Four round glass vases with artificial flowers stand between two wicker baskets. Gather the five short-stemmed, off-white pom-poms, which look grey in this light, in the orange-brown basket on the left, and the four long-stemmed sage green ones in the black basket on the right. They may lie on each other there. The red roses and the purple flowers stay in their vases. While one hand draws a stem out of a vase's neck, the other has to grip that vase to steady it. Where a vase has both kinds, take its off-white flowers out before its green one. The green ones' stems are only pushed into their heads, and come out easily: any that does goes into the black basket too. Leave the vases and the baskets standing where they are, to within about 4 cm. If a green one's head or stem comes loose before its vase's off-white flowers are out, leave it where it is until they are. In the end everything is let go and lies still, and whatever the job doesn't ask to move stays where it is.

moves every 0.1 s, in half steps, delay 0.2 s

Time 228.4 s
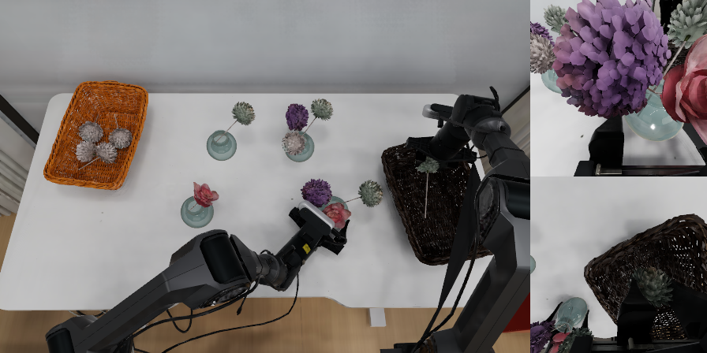C565 R597703351502600504596499473039 L543721330562531572575501434080

R501534498
R500534500
R498534499
R498530499
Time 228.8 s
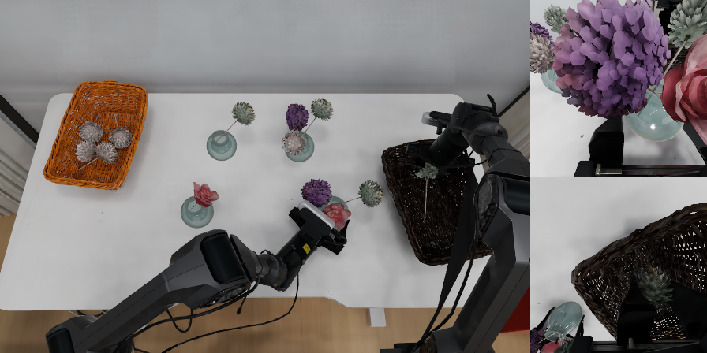C565 R598707350502600503596499473039 L543721330562531572575501434080

R498528499
R500528497
R497528497
R498522496
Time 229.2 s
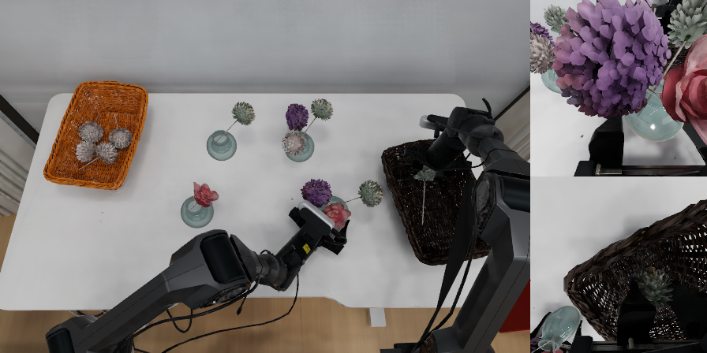C565 R598711350502600503596499473039 L543721330562531572575501434080

R498516496
R497510497
R497510497
R497510497
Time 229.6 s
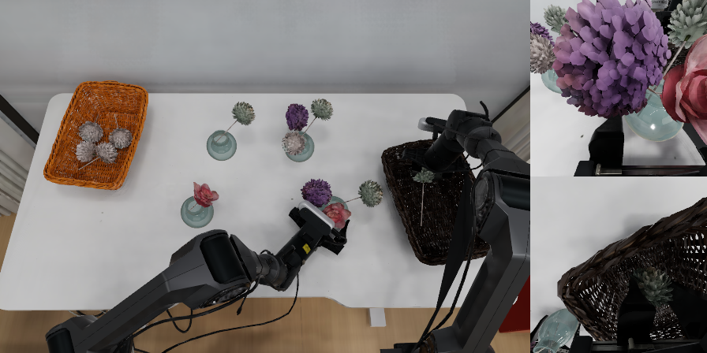C565 R598713350502600503596499473039 L543721330562531572575501434080

R497508497
R498506499
hold
hold
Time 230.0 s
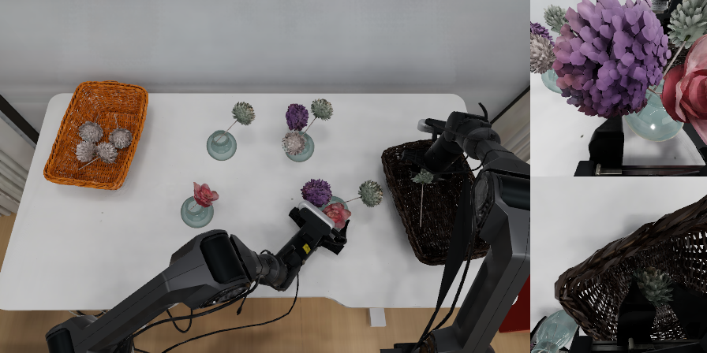C565 R598714350502600503596499473039 L543721330562531572575501434080

hold
hold
R498500499499500502532
R498500499499500502532
R500500500500500500520
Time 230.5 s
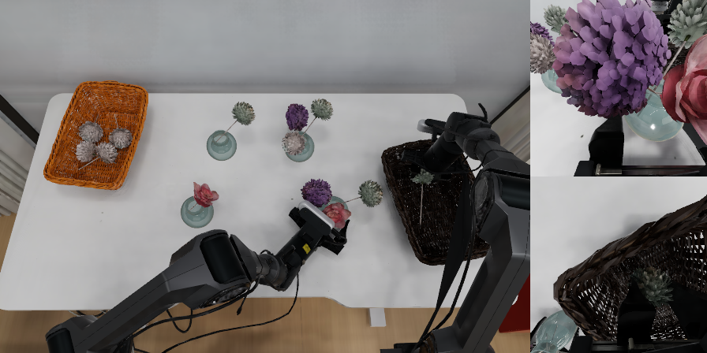C565 R598714350502600503596499473044 L543721330562531572575501434080

hold
hold
hold
hold
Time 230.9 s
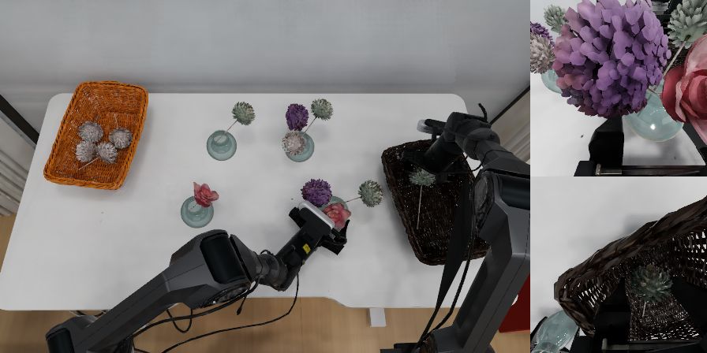C565 R598714350501600503596499473069 L543721330562531572575501434080

R501468498
R500440497
R488416490512506504500
R477404481524514509500
R466420472533520514500
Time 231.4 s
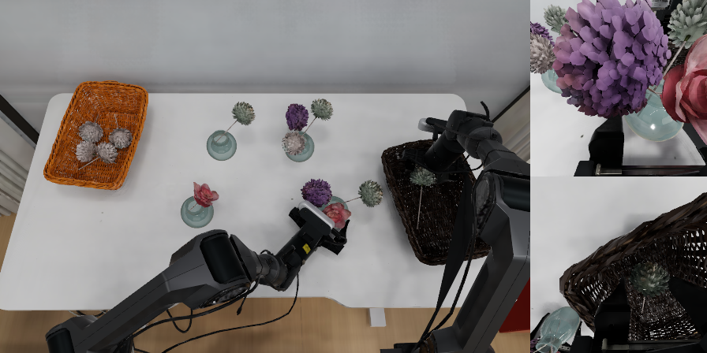C565 R597711349501600503596500473069 L543721330562531572575501434080

R462442471539524516500
R460458473543526514500
R461462476544526513500
R458464476544526513500
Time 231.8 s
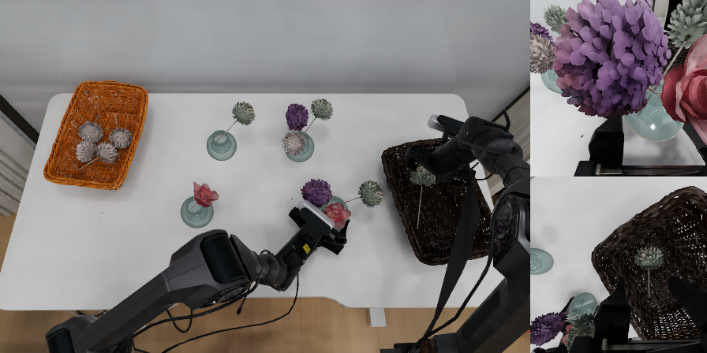C565 R591699344495598519593511464069 L543721330562531572575501434080

R454466478544526510500
R448468475542528509500
R447468473542528509500
R446470471539532506500
